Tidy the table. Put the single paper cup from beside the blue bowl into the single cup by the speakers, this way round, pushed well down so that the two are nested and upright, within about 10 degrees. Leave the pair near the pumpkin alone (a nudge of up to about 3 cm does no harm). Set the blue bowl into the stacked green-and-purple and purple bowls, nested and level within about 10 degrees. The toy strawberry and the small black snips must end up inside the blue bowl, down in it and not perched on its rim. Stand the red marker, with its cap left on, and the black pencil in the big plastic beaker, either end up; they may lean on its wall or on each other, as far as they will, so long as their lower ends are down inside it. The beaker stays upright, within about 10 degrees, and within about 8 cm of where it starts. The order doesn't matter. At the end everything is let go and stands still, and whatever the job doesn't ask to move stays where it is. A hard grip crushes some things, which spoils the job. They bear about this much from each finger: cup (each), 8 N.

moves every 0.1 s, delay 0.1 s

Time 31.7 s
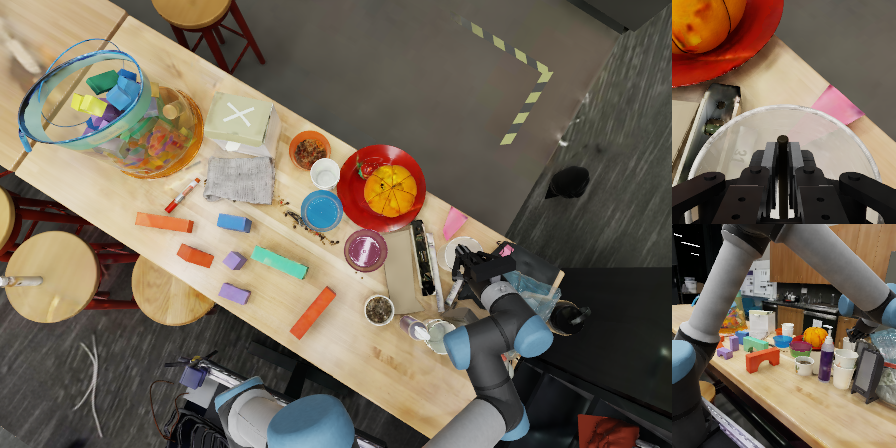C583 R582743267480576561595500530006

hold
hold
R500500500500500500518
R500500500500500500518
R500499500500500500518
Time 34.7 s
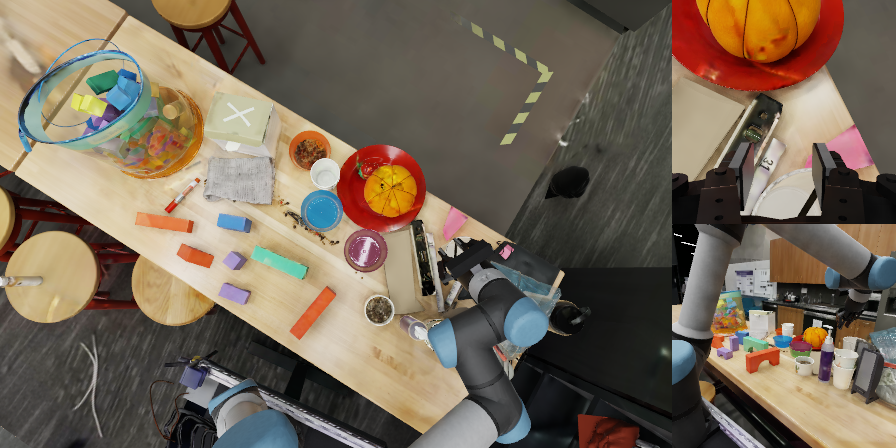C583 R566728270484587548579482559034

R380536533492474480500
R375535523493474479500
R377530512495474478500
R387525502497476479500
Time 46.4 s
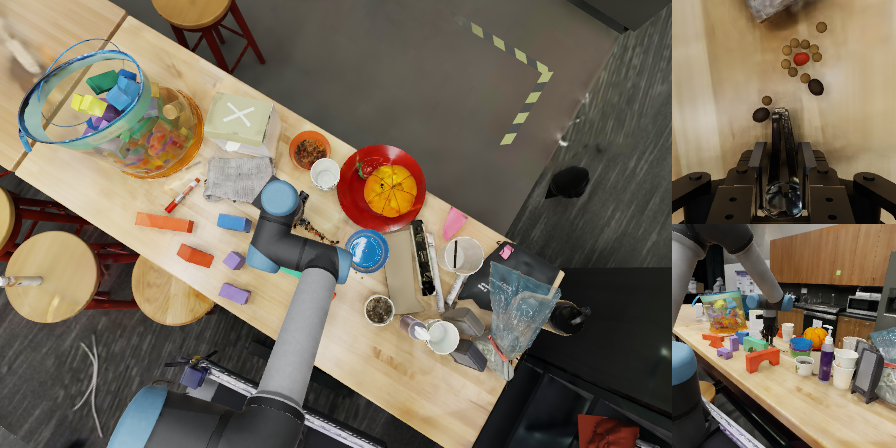C583 R472767292500600500558500582017

R500500500500500500483
R500500500500500500483
hold
hold
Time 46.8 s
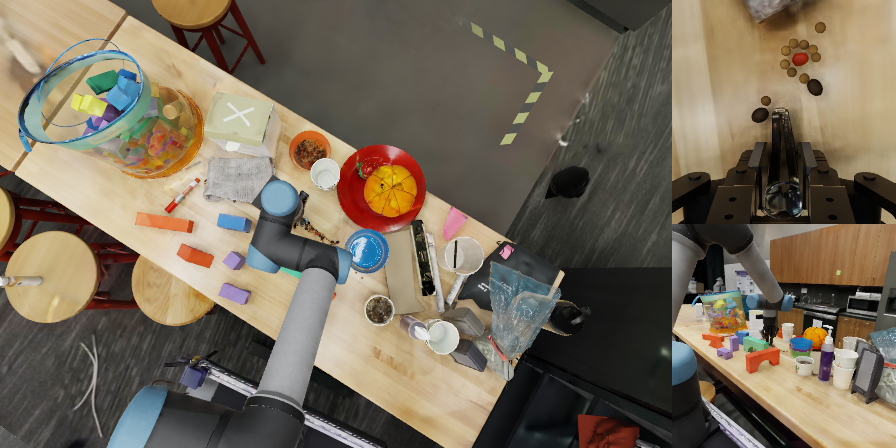C583 R473767292500600500558500582017

hold
hold
R500493499
R500486499
R500472500
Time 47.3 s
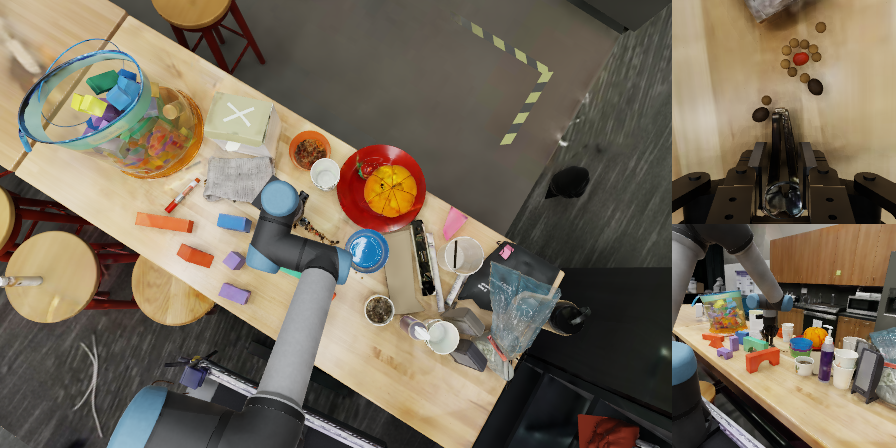C583 R472766292500600500558500582017

R500461501
R504459500
R508465498
R507479499
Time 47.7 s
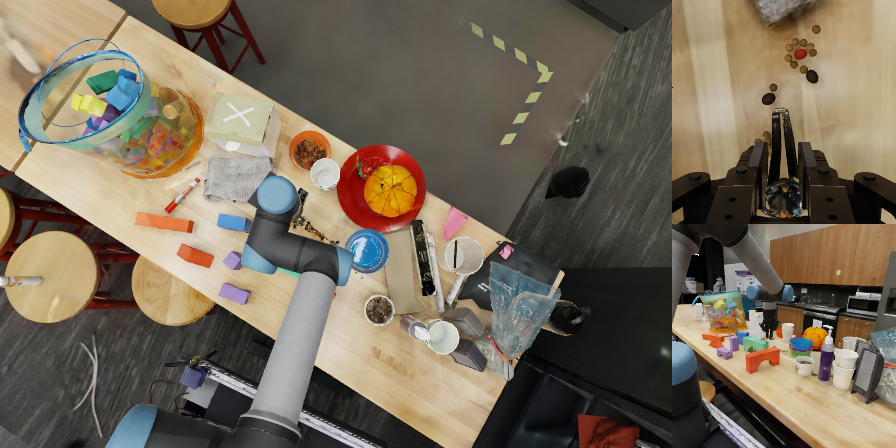C583 R473755291500600499558501581017

R503488500
R500495502
R500495502
R500495502
R500496501
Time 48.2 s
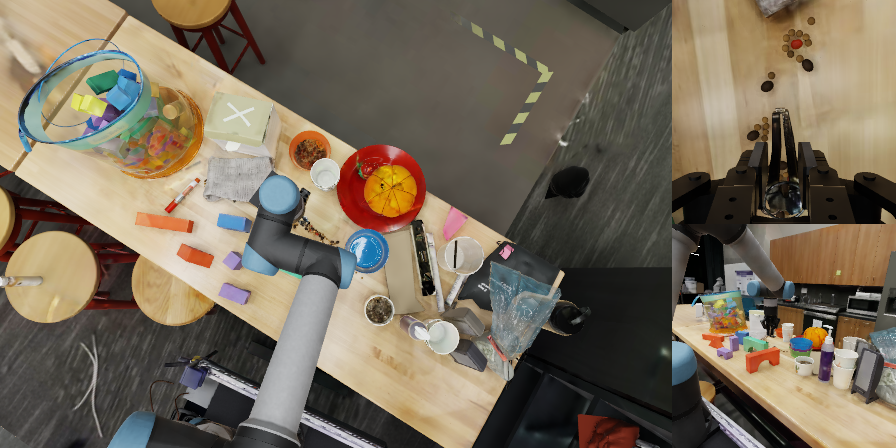C583 R474752291500600499558500581017

R500497501
R500498501
hold
hold
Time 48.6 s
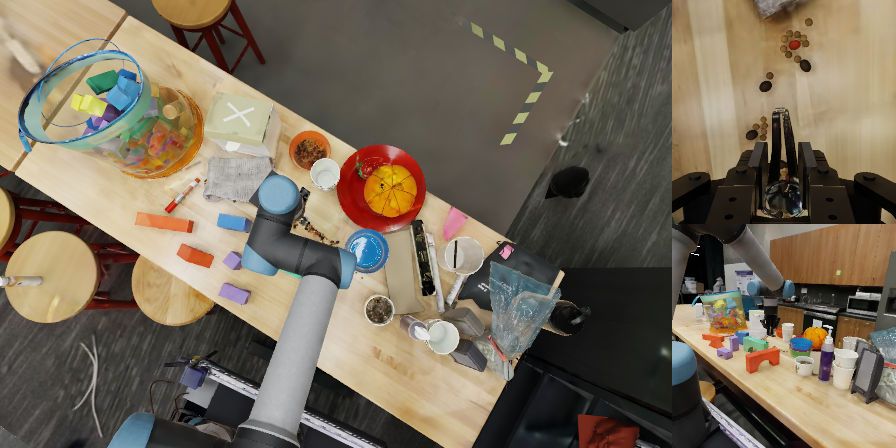C583 R474751291500600500558500581017

hold
R516493496500503500490
R554478483500510500490
R599460464500519500490
R623449445500525500490
R613452437500525500490
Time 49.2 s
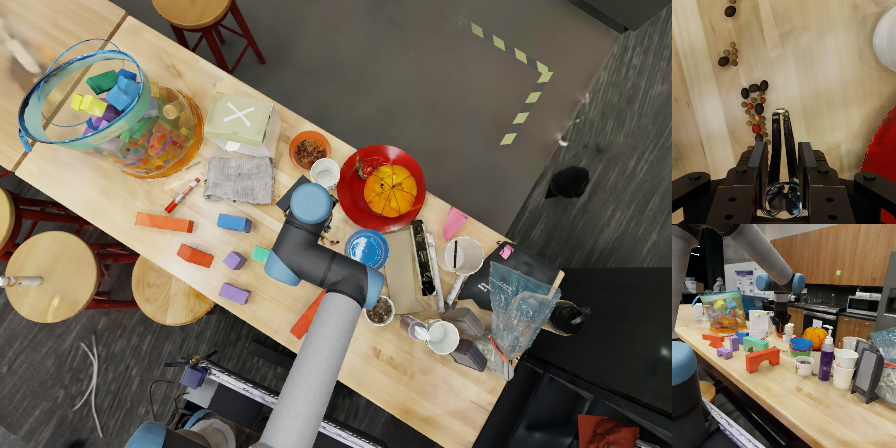C583 R497742283500600500569500572017

R578466448500518500490
R535485473500509501490
R508497492
R499502499
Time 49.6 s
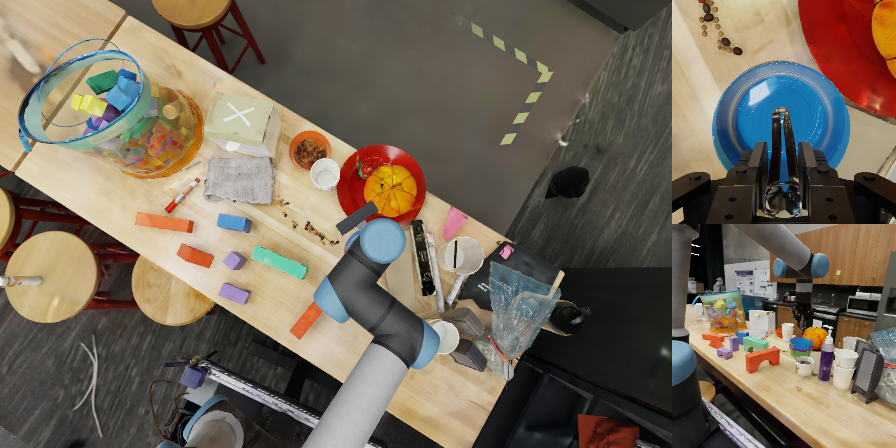C583 R522730268500600501582500557017

R500502499
R501502499
hold
hold
hold
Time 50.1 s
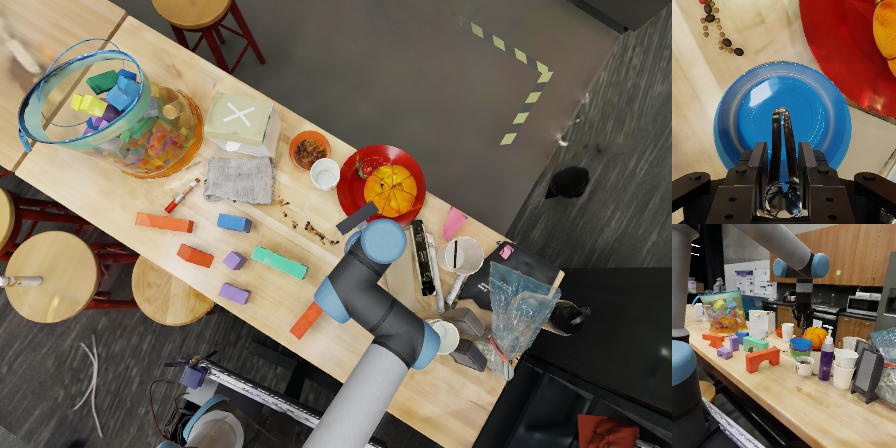C583 R522730267500600501582500557017

hold
R501518501
R501555503
R500586502
R498580499
R498543498
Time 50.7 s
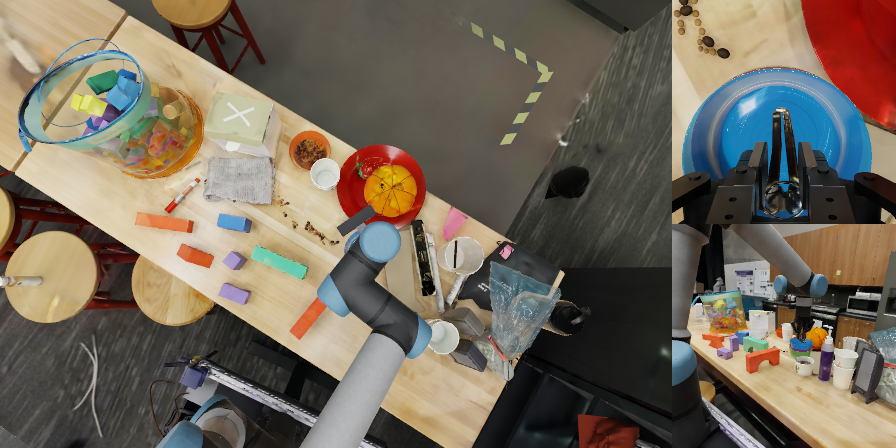C583 R522750268500600500583500556017

R499513499
hold
hold
hold
R499500501500500500514
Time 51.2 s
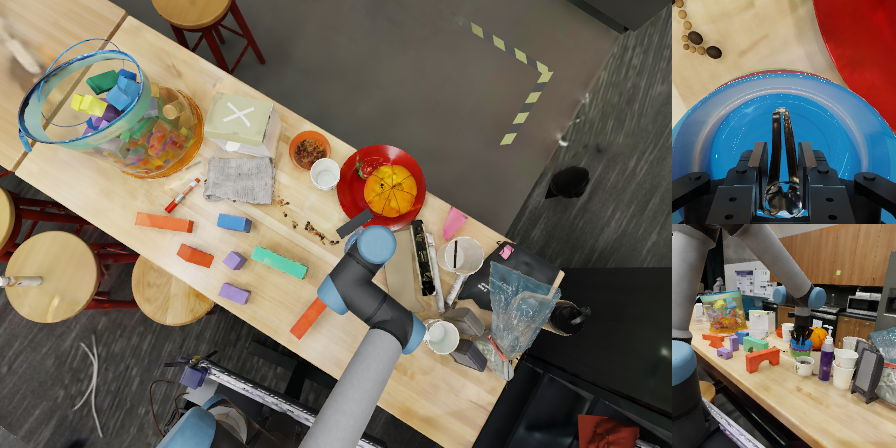C583 R522757267500600500583500556017

R499500501500500500514
R500500500500500500514
R500499500500500499506
R500493500
